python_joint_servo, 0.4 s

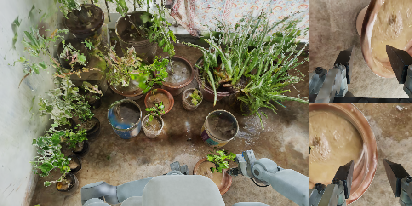R joints -31 0 -52 110 84 -29 4, 257 -381 184, 16 18 -97, 28 -95 -13, 43. L joints 44 -73 47 -107 -111 -6 -67, 208 -175 186, 13 -45 -89, 25 -85 47, 44. Camera 33 55 1463, 45 -2 -89, -2 -100 1
right.servo_j([-0.542, 0.000, -0.905, 1.928, 1.472, -0.512, 0.078])
right.gripper.move(0.043)
left.servo_j([0.763, -1.269, 0.829, -1.875, -1.932, -0.101, -1.162])
left.gripper.move(0.044)

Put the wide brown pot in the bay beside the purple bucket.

right.servo_j([-0.565, 0.105, -0.927, 1.855, 1.462, -0.479, 0.116])
right.gripper.move(0.044)
left.servo_j([0.766, -1.342, 0.846, -1.718, -1.919, -0.081, -1.078])
